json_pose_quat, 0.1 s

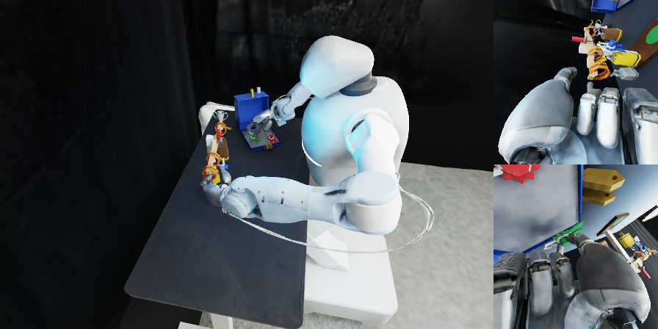R 389 -306 54, 29 41 -87, -81 59 1, 17, tips -51 -81 195, -47 -103 195, -27 -76 98, -7 -80 92, 11 -87 83. L 479 250 301, 11 -98 -16, 57 20 -79, 38, tips -50 73 198, -49 120 198, -22 76 100, -3 78 94, 16 85 83. Camera 309 932 973, 7 -74 -67, -100 -10 0
{"right": {"position": [0.389, -0.306, 0.054], "rotation": [0.229, -0.436, 0.862, 0.119], "gripper": 0.017, "thumb": [-0.051, -0.081, 0.195], "index": [-0.047, -0.103, 0.195], "middle": [-0.027, -0.076, 0.098], "ring": [-0.007, -0.080, 0.092], "little": [0.011, -0.087, 0.083]}, "left": {"position": [0.479, 0.250, 0.301], "rotation": [0.237, 0.196, 0.736, -0.603], "gripper": 0.038, "thumb": [-0.050, 0.073, 0.198], "index": [-0.049, 0.120, 0.198], "middle": [-0.022, 0.076, 0.100], "ring": [-0.003, 0.078, 0.094], "little": [0.016, 0.085, 0.083]}}

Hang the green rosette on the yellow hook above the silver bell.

{"right": {"position": [0.397, -0.264, 0.062], "rotation": [0.247, -0.475, 0.834, 0.134], "gripper": 0.000}, "left": {"rotation": [0.237, 0.197, 0.736, -0.603], "gripper": 0.041}}
